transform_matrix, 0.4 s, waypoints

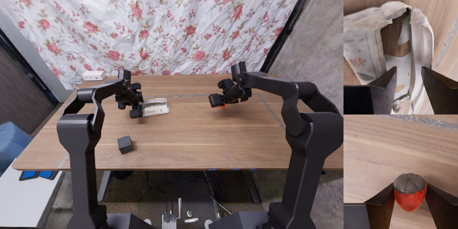R 528 -228 74, 48 12 -87, 24 -97 0, 33. L 562 203 44, 48 -27 -83, 87 10 47, 31. Camera 4 35 545, 69 0 -73, -1 -100 -1
right matrix: 0.845 0.239 0.478 0.528 0.209 -0.971 0.116 -0.228 0.492 0.002 -0.871 0.074; gripper: 0.033
left matrix: 0.045 0.875 0.483 0.562 0.959 0.097 -0.266 0.203 -0.280 0.475 -0.834 0.044; gripper: 0.031

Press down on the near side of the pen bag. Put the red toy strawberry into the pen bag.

right matrix: 0.844 0.238 0.481 0.529 0.207 -0.971 0.116 -0.222 0.495 0.002 -0.869 0.080; gripper: 0.027
left matrix: 0.037 0.878 0.477 0.561 0.960 0.102 -0.262 0.204 -0.278 0.467 -0.839 0.042
